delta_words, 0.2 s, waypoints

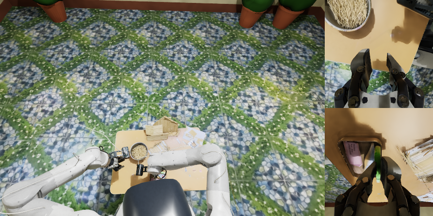R -17 1241 212, 0 100 0, 8 0 100, 6. L -227 1154 241, 47 88 5, 30 -10 -95, 29. Camera 1275, 2 87 49, 100 -2 0

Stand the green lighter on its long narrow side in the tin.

R left 1 down 6 near 2 tipaway 0 close 6 L right 0 tipnear 1 ccw 1 close 1
